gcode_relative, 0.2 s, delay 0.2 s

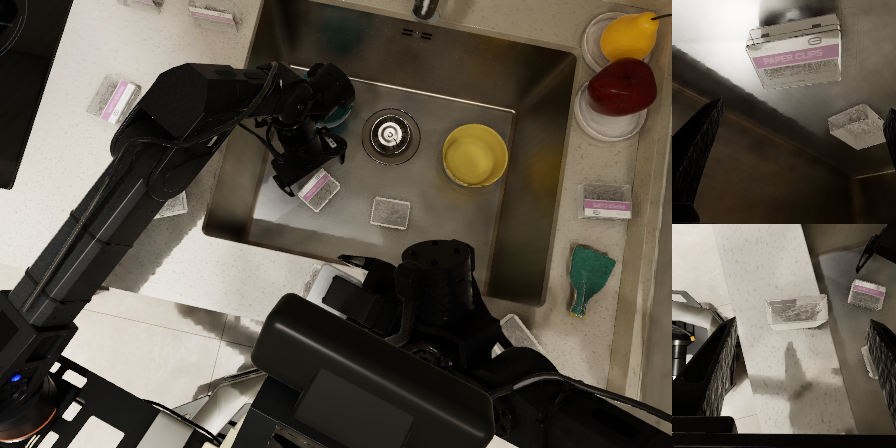R 248 42 324, 0 70 -72, 100 0 0, 76. L 415 161 79, -12 -23 -96, 88 -48 0, 95. Camera 241 33 903, 14 7 -99, 45 -89 0

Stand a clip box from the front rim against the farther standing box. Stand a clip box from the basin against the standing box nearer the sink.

T1 G91 G1 X-0.3 Y7.8 Z-21.1 A-0.1 B0.1 C1.5 S75.5
T2 G91 G1 X-2.3 Y-2.1 Z-22.4 A-1.7 B1.0 C0.1 S94.6
